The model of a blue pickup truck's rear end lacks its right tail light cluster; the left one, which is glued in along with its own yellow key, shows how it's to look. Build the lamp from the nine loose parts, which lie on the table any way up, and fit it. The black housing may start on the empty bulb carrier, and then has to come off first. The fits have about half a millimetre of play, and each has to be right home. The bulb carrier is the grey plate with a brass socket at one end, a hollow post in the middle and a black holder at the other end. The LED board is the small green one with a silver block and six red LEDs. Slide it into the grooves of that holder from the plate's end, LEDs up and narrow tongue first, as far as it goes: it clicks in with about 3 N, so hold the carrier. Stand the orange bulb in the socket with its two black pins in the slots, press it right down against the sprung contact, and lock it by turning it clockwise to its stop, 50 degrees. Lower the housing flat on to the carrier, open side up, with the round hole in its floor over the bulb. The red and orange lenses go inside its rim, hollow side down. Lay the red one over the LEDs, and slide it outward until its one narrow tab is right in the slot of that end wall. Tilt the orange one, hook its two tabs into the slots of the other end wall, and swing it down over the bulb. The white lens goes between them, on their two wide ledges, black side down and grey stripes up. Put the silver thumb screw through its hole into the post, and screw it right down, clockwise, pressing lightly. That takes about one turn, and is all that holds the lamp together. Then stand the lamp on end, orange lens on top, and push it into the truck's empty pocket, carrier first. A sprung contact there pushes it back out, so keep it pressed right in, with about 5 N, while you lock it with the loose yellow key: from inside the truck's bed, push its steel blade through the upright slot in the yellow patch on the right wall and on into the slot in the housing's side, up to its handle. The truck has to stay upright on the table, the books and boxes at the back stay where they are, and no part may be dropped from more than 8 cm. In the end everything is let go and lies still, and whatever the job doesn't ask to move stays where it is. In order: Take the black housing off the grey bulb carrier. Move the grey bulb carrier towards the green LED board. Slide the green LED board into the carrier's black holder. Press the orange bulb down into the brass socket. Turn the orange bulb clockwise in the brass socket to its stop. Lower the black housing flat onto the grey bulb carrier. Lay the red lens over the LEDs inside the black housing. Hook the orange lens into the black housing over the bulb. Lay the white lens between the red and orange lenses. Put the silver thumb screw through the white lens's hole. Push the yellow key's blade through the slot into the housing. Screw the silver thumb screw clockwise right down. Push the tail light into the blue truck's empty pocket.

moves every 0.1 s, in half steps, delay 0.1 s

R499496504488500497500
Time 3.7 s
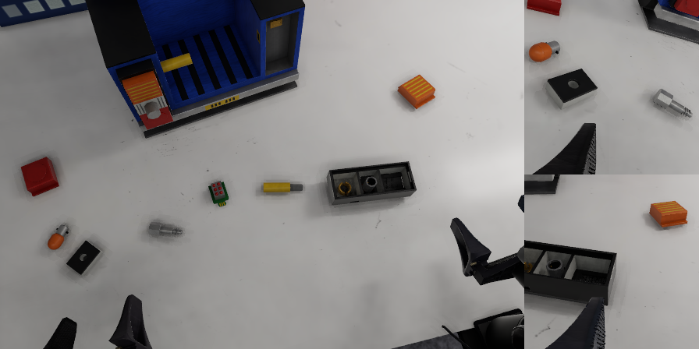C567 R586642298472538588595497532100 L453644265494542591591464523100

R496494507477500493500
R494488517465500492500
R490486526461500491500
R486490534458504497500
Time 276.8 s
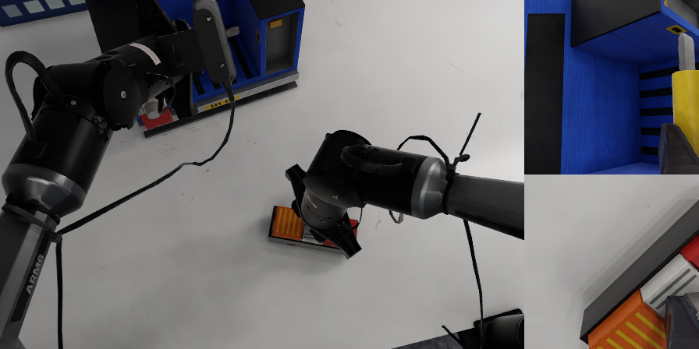C567 R527657295500600499555499416020 L485611346526561575524571434016

hold
hold
hold
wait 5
R500500502500500500514
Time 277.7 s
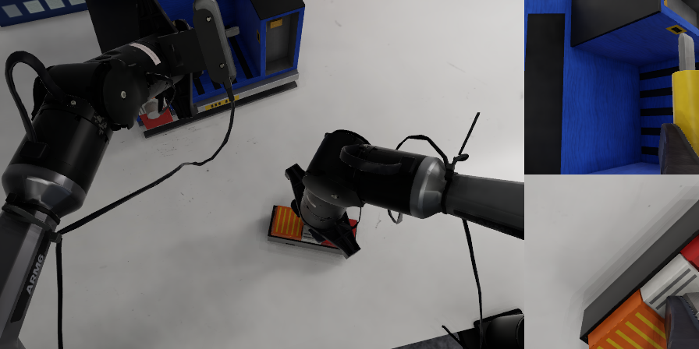C567 R527657296500600499554499416020 L485611346526561575524571434016

R500500502500500500513
R500500500500500500508
hold
hold
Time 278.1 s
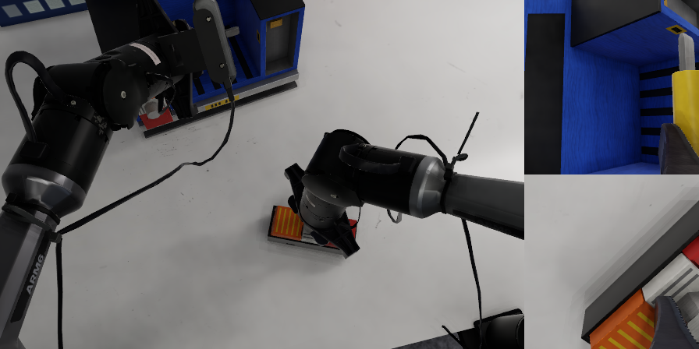C567 R526657296500600499554499416031 L485611346526561575524571434016

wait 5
R502500500502456498500
R502500500502410498500
R500500500502376498500
R502500500502362498500
R502500500502360498500
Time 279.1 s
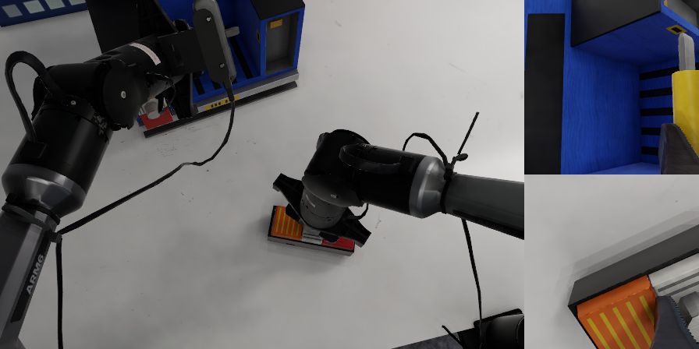C567 R527657296500600499590500457031 L485611346526561575524571434016

R502500498502360498500
R502500498502360498500
R502500498502360498500
R502500500502360498500
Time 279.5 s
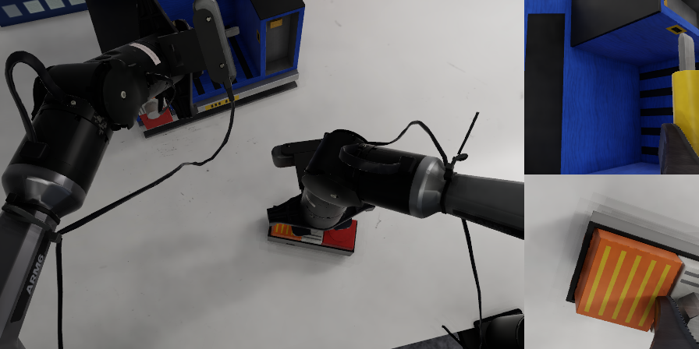C567 R526657297500600499594501534031 L485611346526561575524571434016

R502500500502358498500
R502500500502358500500
R502500500502360500500
R502500500502406500500
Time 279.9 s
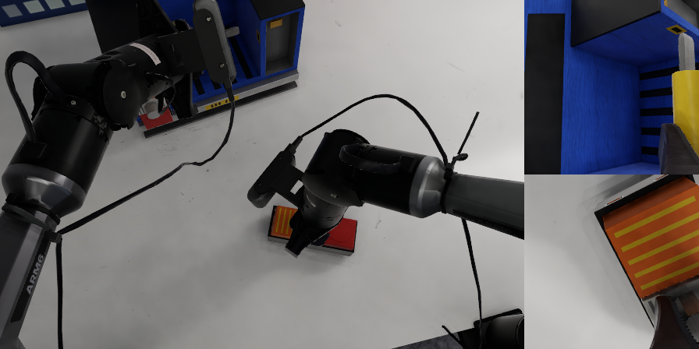C567 R526657297500600498542501591031 L485611346526561575524571434016

R502500500502450500500
R502500500502484500478
R502500500502494500478
R500500500502498500489
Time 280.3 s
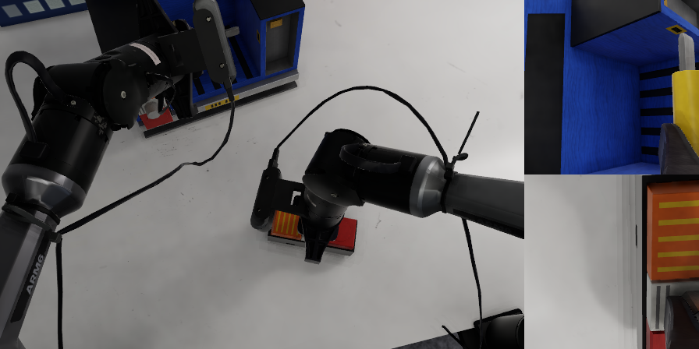C567 R526657297500600498523502597020 L485611346526561575524571434016

R500500500502498500490
R500500500502498500490
R500504500502514500490
R500508500500532500490
R502508500500576500490
R500506500498612502490
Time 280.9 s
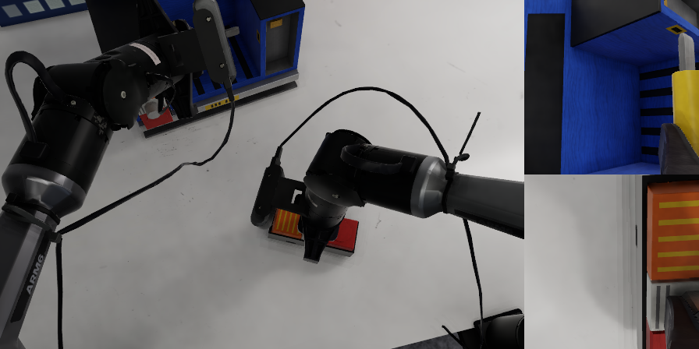C567 R526657297501600499536501593020 L485611346526561575524571434016

R498506498498606502490
R498506498498584502490
R496506499498594502490
R496506499498616502490
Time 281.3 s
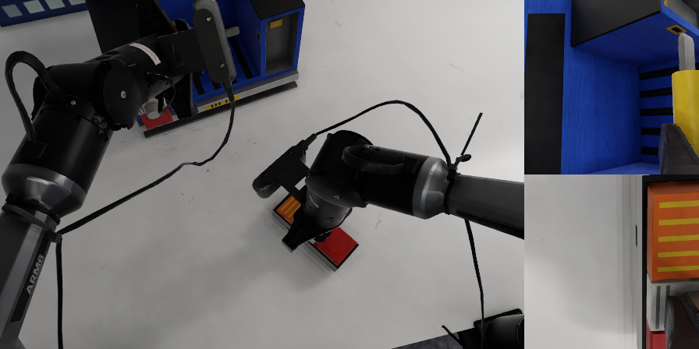C567 R527657297501600499578500562020 L485611346526561575524571434016

R496506499498638502490
R494506499498642502490
R494506499498644502490
R494506499498644502490
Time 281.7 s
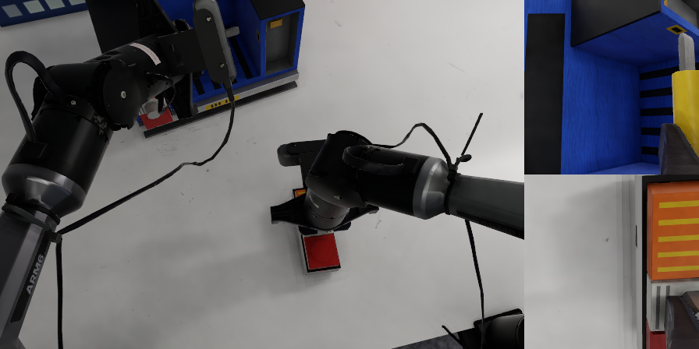C567 R528657296500600499600500500020 L485611346526561575524571434016

R496502499498598502490
R496498499498554500490
R496498499498518500490
R494498499500508500490
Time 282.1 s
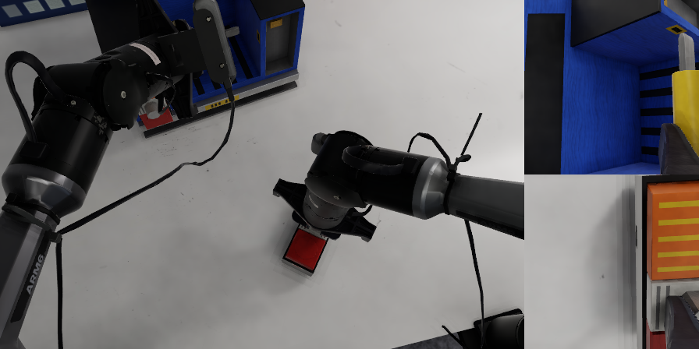C567 R528657296500600500587500451020 L485611346526561575524571434016

R494498499
R494498499
R496498501
R494498501
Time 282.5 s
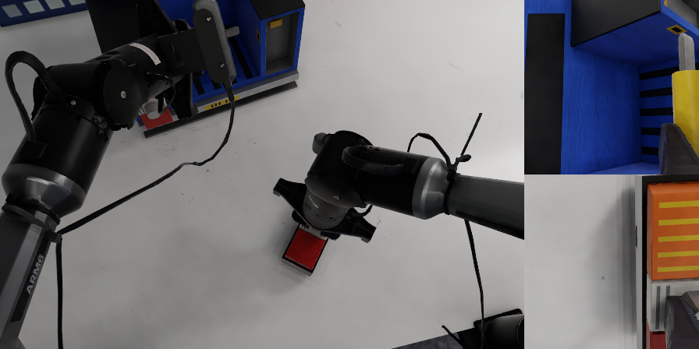C567 R528657296500600500587500450020 L485611346526561575524571434016

R496498501
R496498501
hold
hold
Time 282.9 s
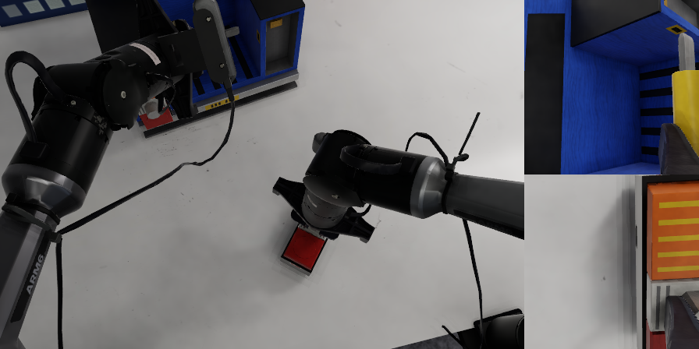C567 R527657296501600499586499449020 L485611346526561575524571434016

hold
hold
hold
R498500500500500502514
R500500500500500502514
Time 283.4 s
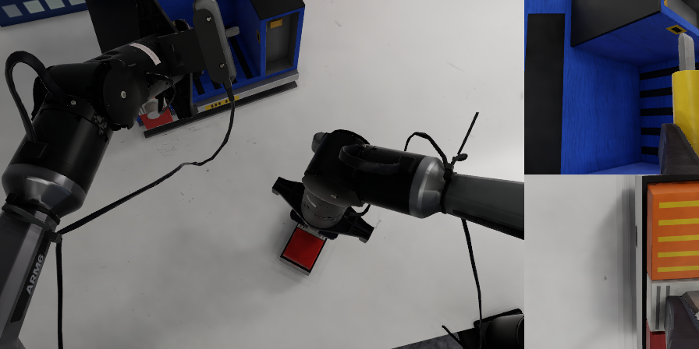C567 R527657296501600499586499449021 L485611346526561575524571434016

R500500500500500500510
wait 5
R502502498495510505500
R502504498492520510500
R502504498488532516500
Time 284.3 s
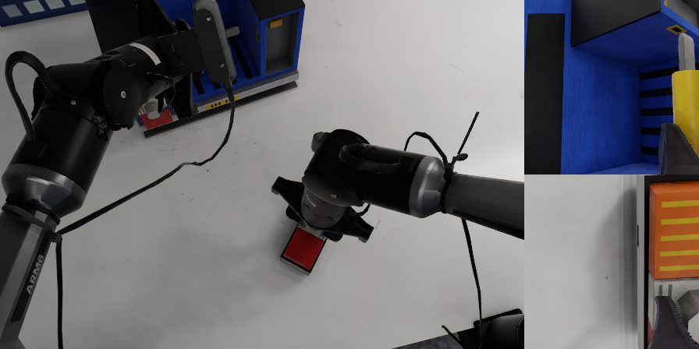C567 R527657296499600498585499447032 L485611346526561575524571434016

R502502500485540519500
R500500500485544521500
R500500500485544521500
R500502500485544521500
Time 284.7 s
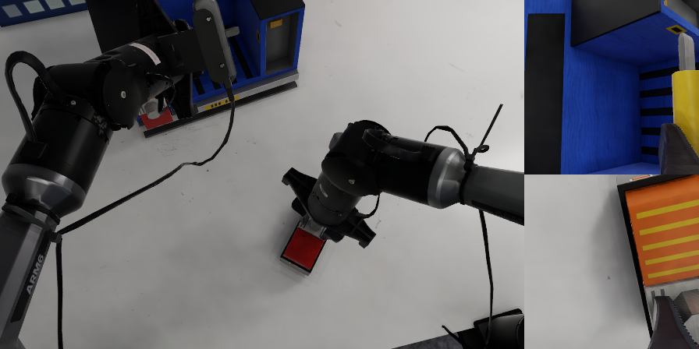C567 R527657296489599493573503432032 L485611346526561575524571434016

R500502502485544521500
R500502502483544521500
R500504500483546521500
R500504500483546521500
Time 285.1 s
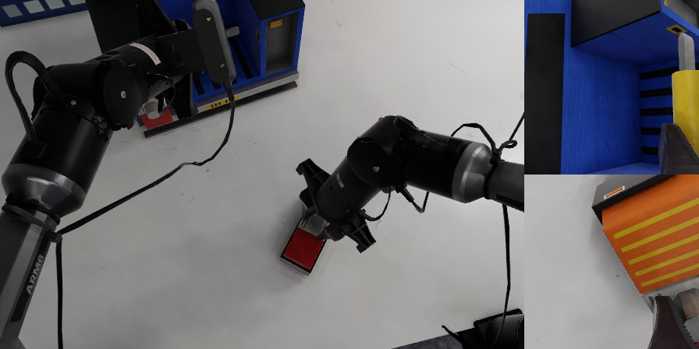C567 R527657296474596489552504415032 L485611346526561575524571434016

R498504500483546521500
R498504500485542521500
R498502502485538519500
R500502502491526512500
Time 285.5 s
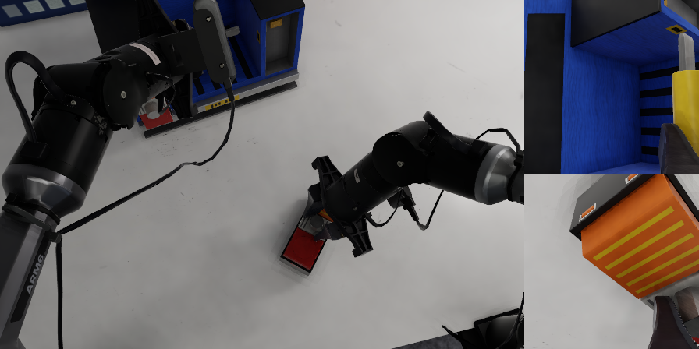C567 R526656295461591489531502405032 L485611346526561575524571434016

R500502502495514505500
R502502502498508502500
R503502503498506502500
R503504503
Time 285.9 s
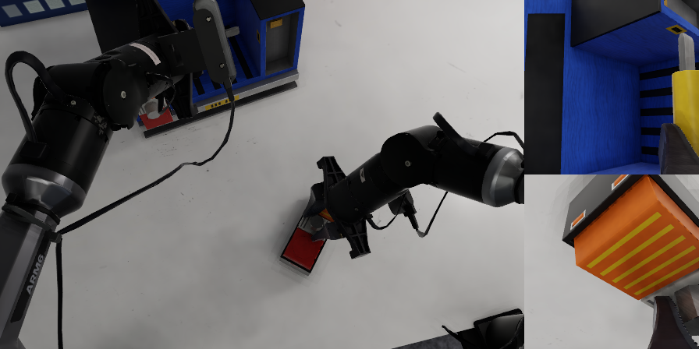C567 R526656295459590489527501404032 L485611346526561575524571434016

R503504503
R503502503500504500477
R503502503500502500477
R502502498500500500488
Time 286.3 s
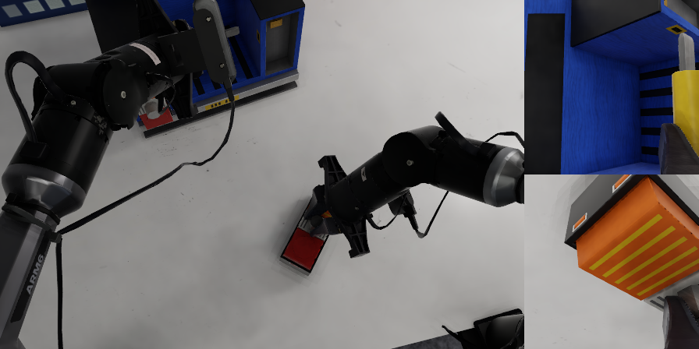C567 R525656296457590490525500403021 L485611346526561575524571434016

R502502498500500500490
R502502498498500500490
R502502498498500498490
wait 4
R500476500502498500490 L509528506
R498452500 L518556512496502499490
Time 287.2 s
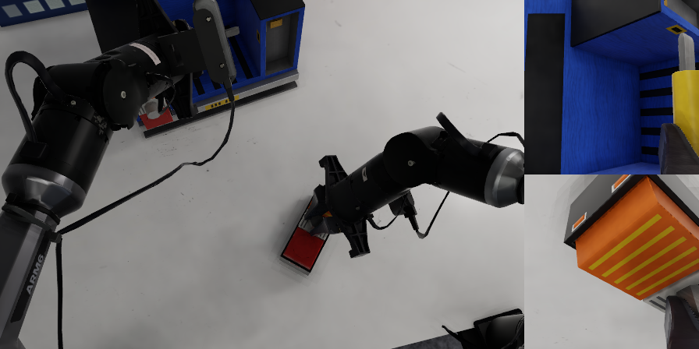C567 R526656296457590490524500403020 L485612346526561575524571434016

R498438500504496501490 L519568516
R488438518515494507490 L522582519
R478446534528492514490 L520588519
R477456538531492515490 L518580518
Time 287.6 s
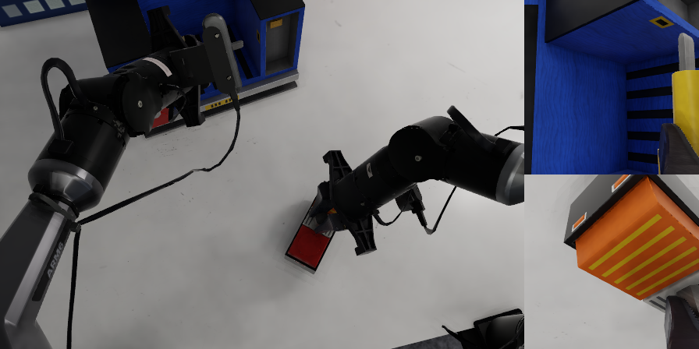C567 R527651296459591491526502403020 L487624348526562574524570432016

R473462549539490517490 L510564531502498500490
R470466559547488519490 L503550542
R469470565551486520490 L496528552
R469472565553486518490 L493508558504500499490
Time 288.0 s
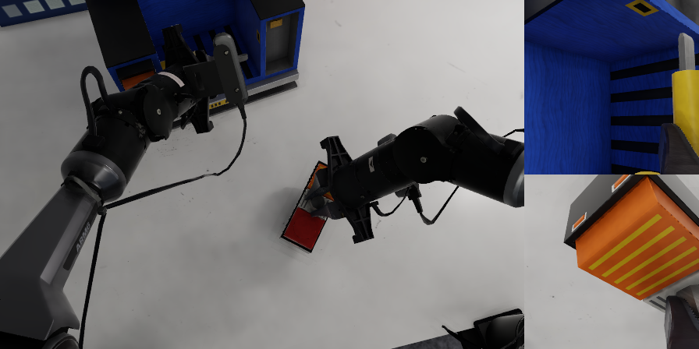C567 R525650304454589506529521407020 L488634353526563573524570432016

R471470565554486516490 L498498547
R471468565554486514490 L504500528
R473466566557486513490 L513506515
R473464566557486511490 L516508510
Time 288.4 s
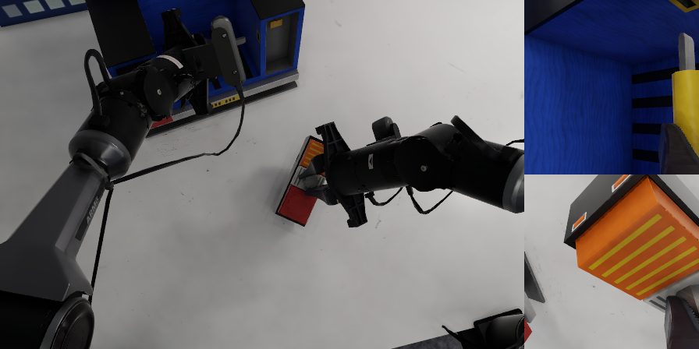C567 R523650313449583523533544416020 L487633360525560576526572435016

R475464564558486507490 L516508503
R478464563558486505490 L514506501
R478462561560486505490 L511506498
R479460559561486503490 L511506498
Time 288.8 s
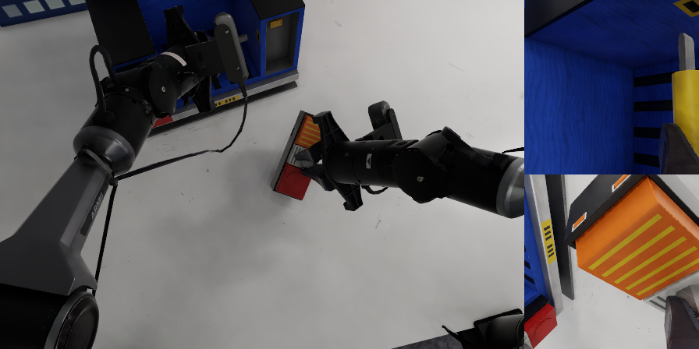C567 R522650322447575540538563432020 L487633361525560576526571435016

R479456557561486503490 L511508498
R480452555561486501490 L511508498
R480448553562486499490 L508506500
R482444551562488499490 L504504499
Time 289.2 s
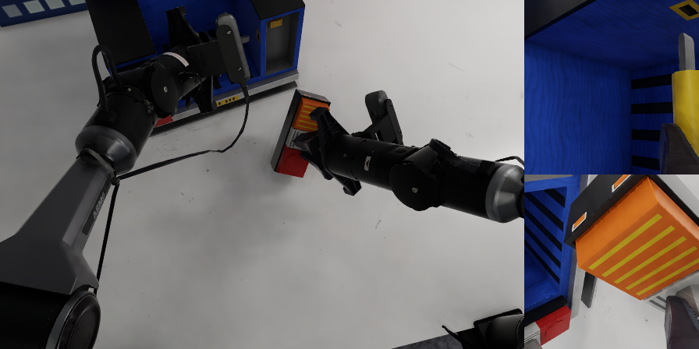C567 R522649328446566552544575450020 L488633361526561575525571434016

R485444548562490499490
R486446544562490497490
R487446540563490494490
R485446538563490494490
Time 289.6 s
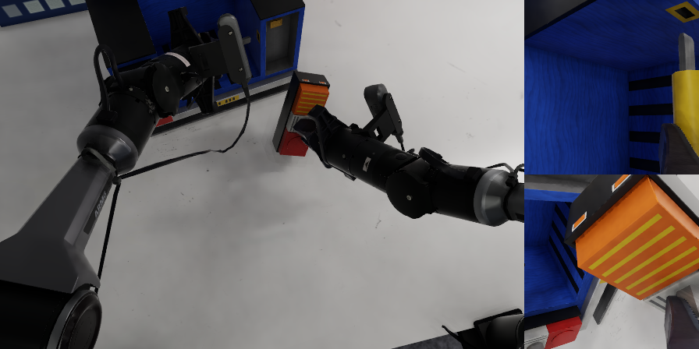C567 R522648335446553565551583475020 L488634361526561575525571434016

R486446534563490492490
R489448530561492491490
R490448526562492489490
R493448523562492489490
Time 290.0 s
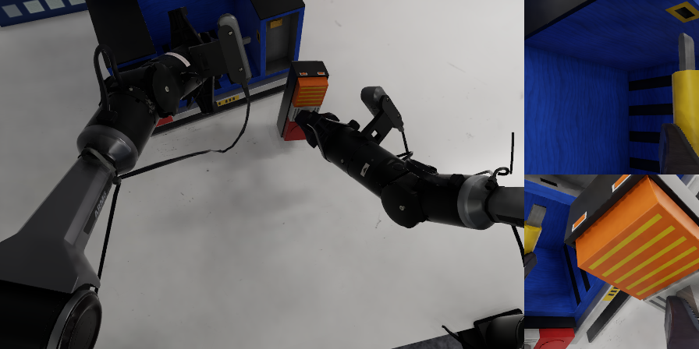C567 R523648339447541574559581497020 L488634361526561575525571434016

R491448523560492489490
R488446524557492490490
R483444529546494496490
R480444533534496502490
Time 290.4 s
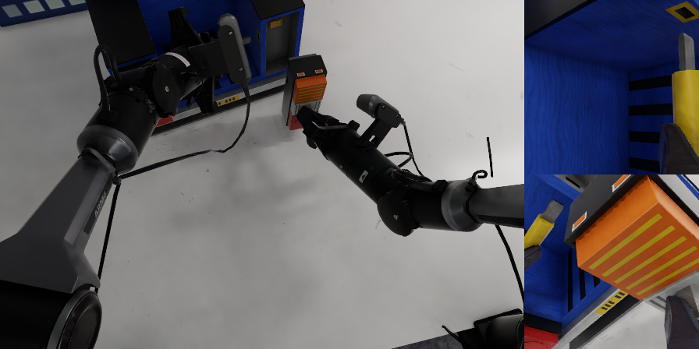C567 R524648342447530579566574516020 L488634361526561575525571434016

R480444534527498506490
R480442533525498508490
R481440531523498507490
R479440530523498509490
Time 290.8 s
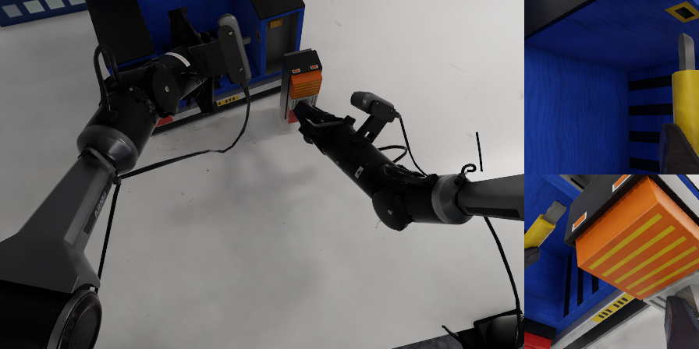C567 R523648345447529580567572519020 L488634361526561575525571434016

R480442526521498509490
R480444524519498508490
R480446524519500508490
R483446523519498508490
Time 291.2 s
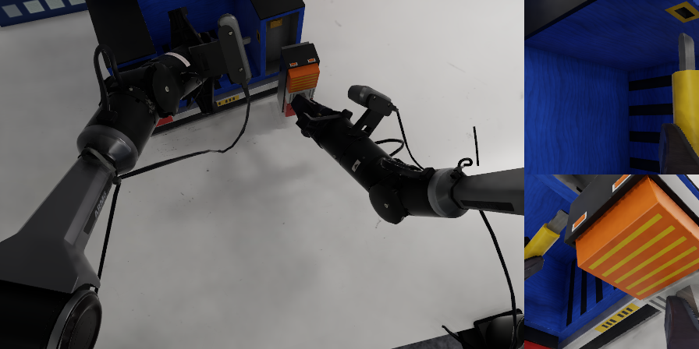C567 R522647347447527580566572520020 L488634361526561575525571434016

R484448519517498506490
R486448515517498506490
R487450513517498508490
R487448511517498508490
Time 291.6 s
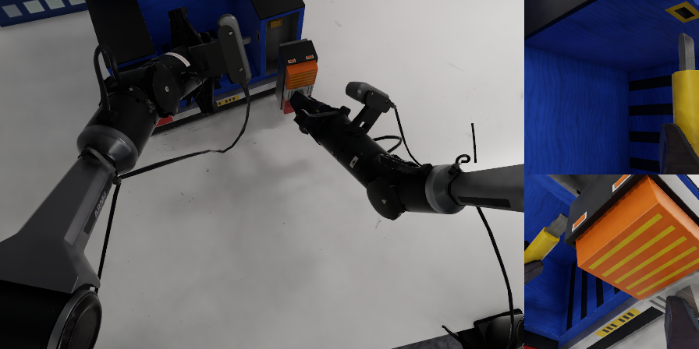C567 R521648348447527580566572520020 L488634361526561575525571434016

R487448511517500508490
R488452510517500508490
R492462507513500505490
R497474503509500504490
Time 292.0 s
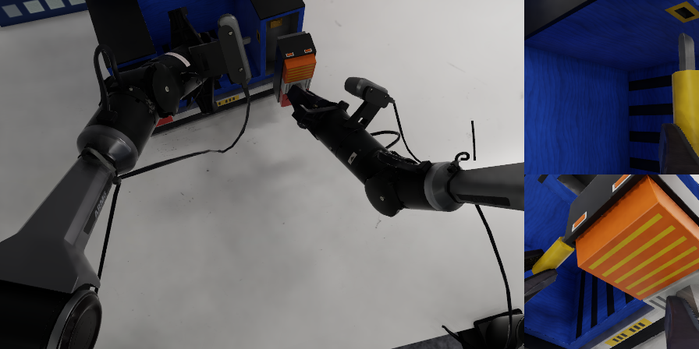C567 R520644350446523581565572523020 L488634361526561575525571434016

R498486500
R498494500
hold
hold
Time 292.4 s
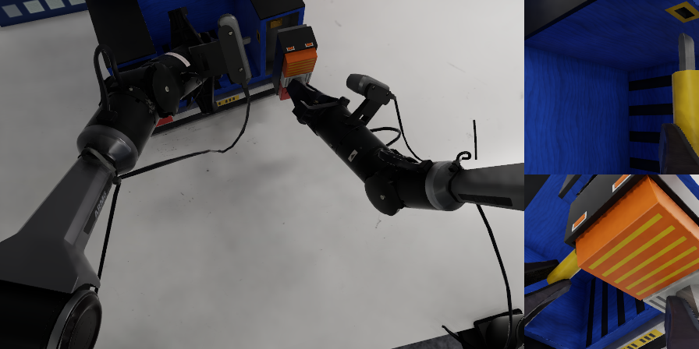C567 R520641350446519582564572525020 L488634361526561575525571434016

hold
R496500499 L494500499
R494500501 L489500495
R491500502 L483500494
R491504502498500498490 L483498492
R494508507 L488494497
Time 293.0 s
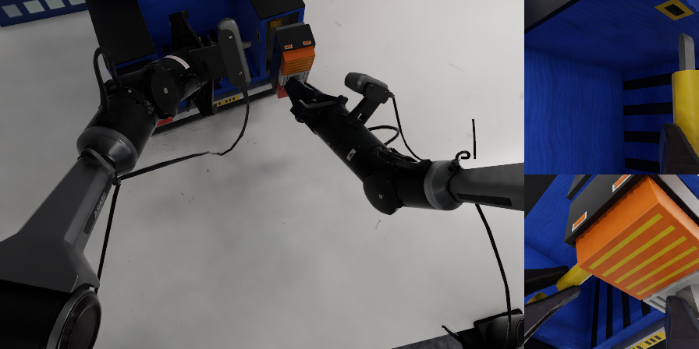C567 R519640350445518582564572527020 L488635360527562574524570433016

R495512511 L498488500
R499516514 L503488503
R502518517495502497490 L505488503
R503522513495502495490 L509488506
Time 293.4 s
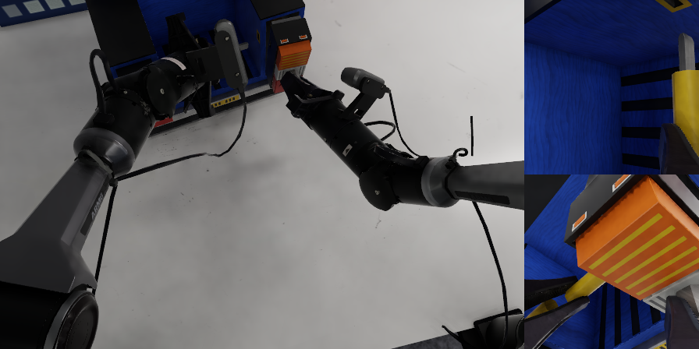C567 R517638352445516582563572528020 L488636359526562574525569432016

R504522509495500495490 L515486507
R505522507495500495490 L515488507
R505522507495502497490 L515492507
R505520507495502497490 L509496506
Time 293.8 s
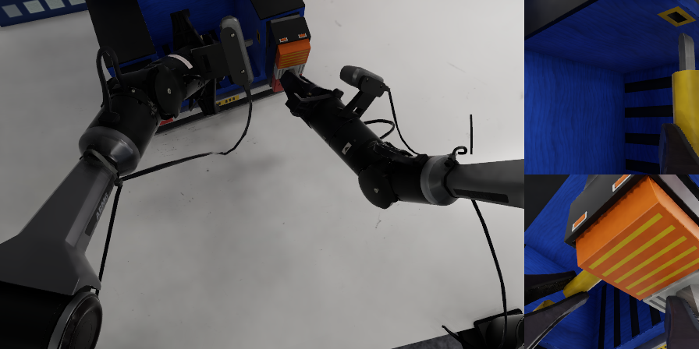C567 R517639352445517582563572528020 L490634360526561574525570433016

R505520507495502497490 L505498505
R500500500500500500490 L500500500
R500500500
hold
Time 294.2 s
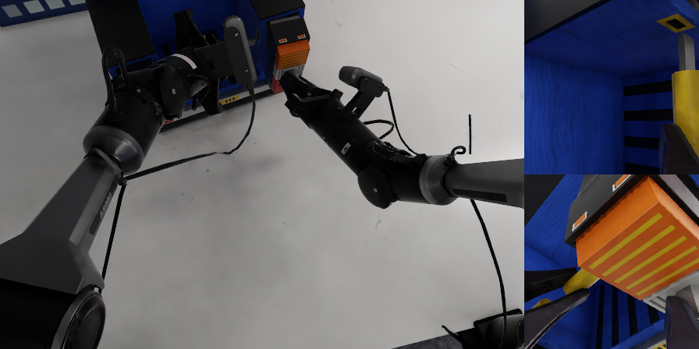C567 R517639352445517582564572527020 L490634360526562574525570433016

hold
R504492493502500502490
R507484485503502505490
R510488482
R513492478
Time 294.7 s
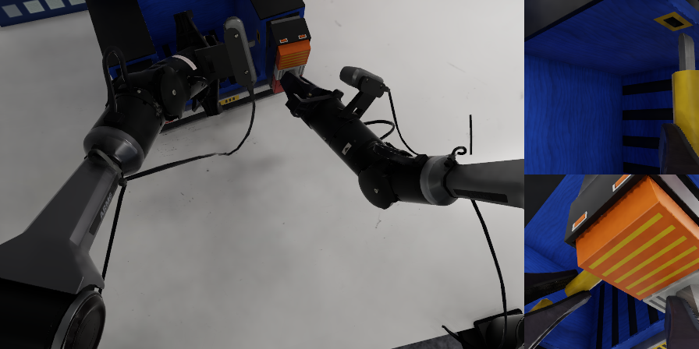C567 R518639352446517582563572527020 L490635360526562574525570433016

R512500476500500500490
R510510474498500498490
R510512474497500497490
R508512475497500497490
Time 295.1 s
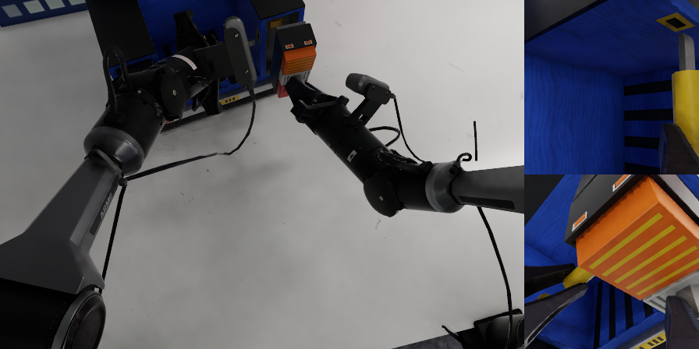C567 R519640349446518582564572527020 L490635360526561575525570433016

R506508481
R502502492
R500498502
R500496502
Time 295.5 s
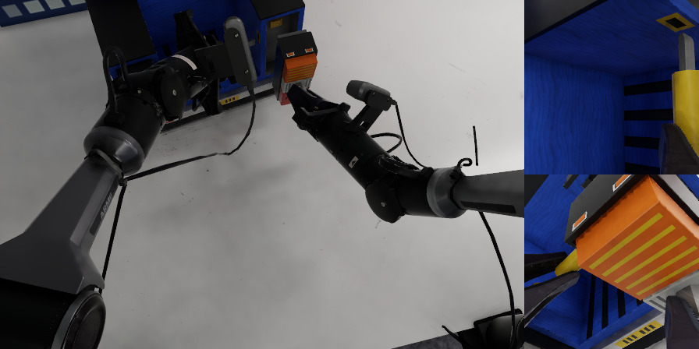C567 R520641348446520582565572526020 L490635360526561575525570433016

R497496505
R496498509
R497500512
R499504506
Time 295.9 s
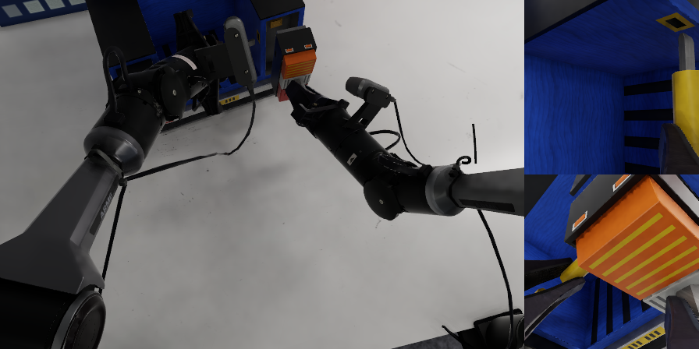C567 R519640349446518582564572526020 L490635360526561575525570433016

R498508500
R498508498
R498508498
R498506498
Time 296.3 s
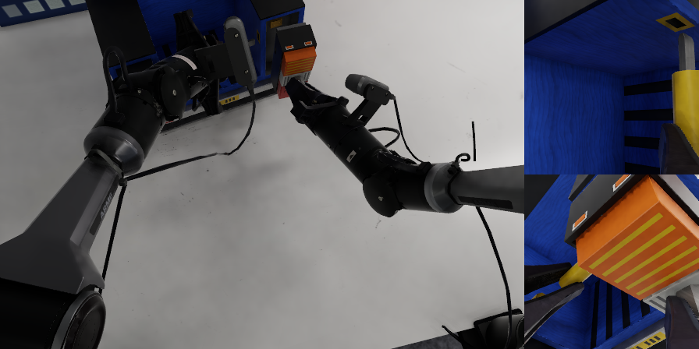C567 R519640350446518582564572526020 L490635360526561575525570433016

R498506498
R500504498
hold
hold
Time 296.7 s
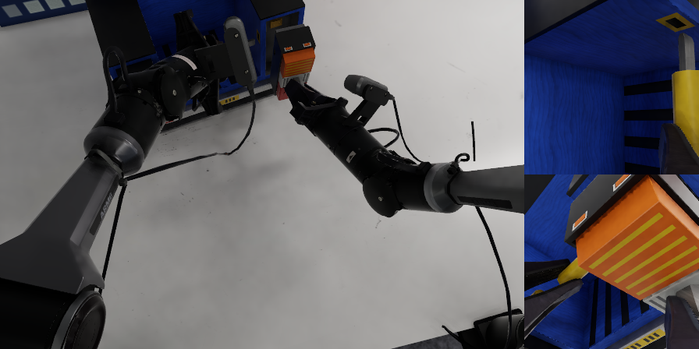C567 R519641350446519582564572526020 L490635360526561575525570433016

hold
R499504504
R498508508501500496490
R495506511
R495502515
R496498518
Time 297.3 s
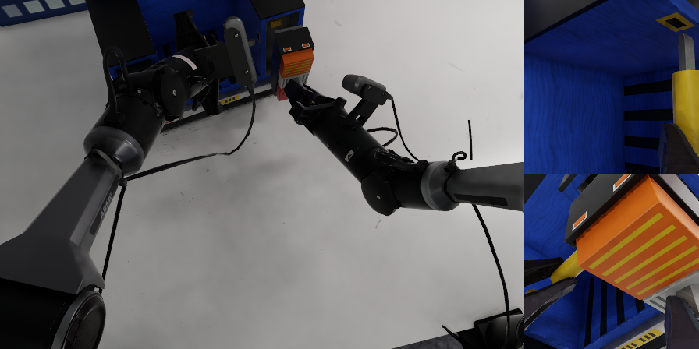C567 R519642351446520582565571526020 L490635360526561575525570433016

R498496518
R499496512
R499496506
R499498504
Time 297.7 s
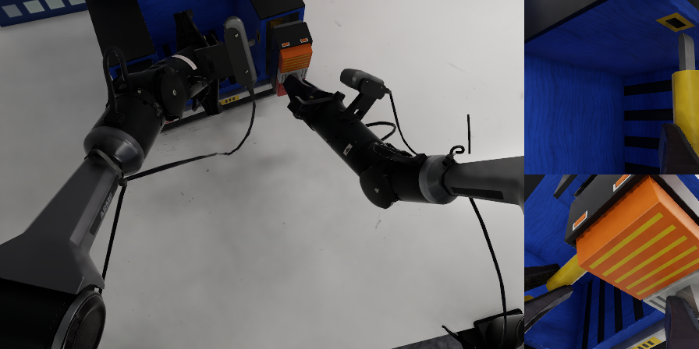C567 R519642353446520582565571526019 L490635360526561575525570433016

R499496504
R500496502
R500496502
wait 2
R501488494503502503490
R505480487505502503490
R507482479505502503490
R510484475
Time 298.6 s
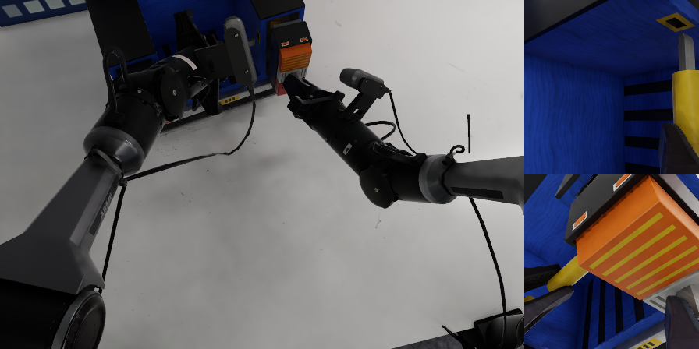C567 R519641352446519582565571527020 L490634360526561575525570433016

R510490475502502502490
R506498475
R506500473498500502490
R506502473
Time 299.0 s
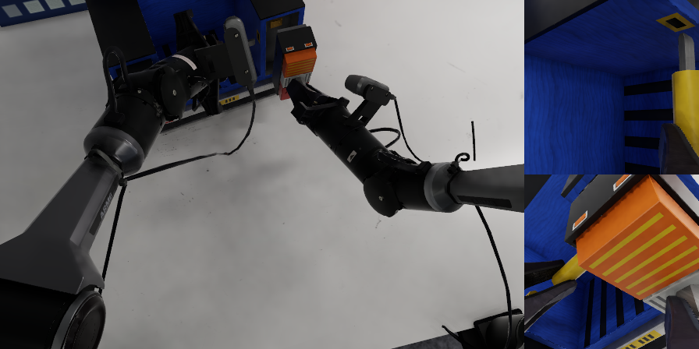C567 R520642349447520582566571526020 L490634360526561575525570433016

R504498480
R502494492
R499492504
R499490504
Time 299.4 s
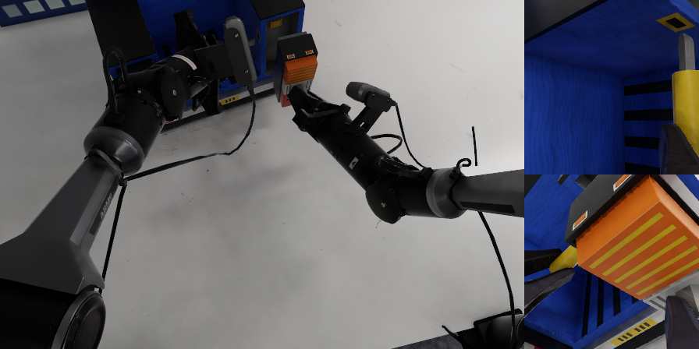C567 R520642348446521582566571525020 L490634360526561575525570433016

R496490507
R495494511
R497496512
R498500508
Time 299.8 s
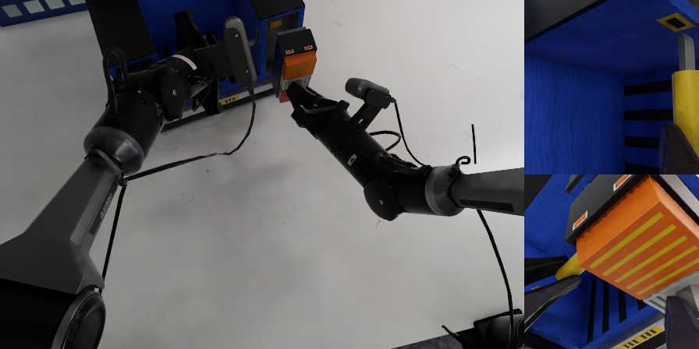C567 R520641349447518582565571526020 L490634360526561575525570434016

hold
R498504500
R498504498
R498504498
hold
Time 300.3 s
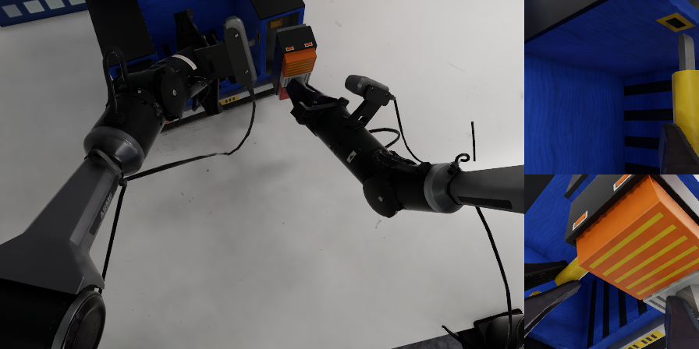C567 R520641350447519582565572526020 L490634360526561575525570434016

hold
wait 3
R497504503498500498490
R494506507
R491504512
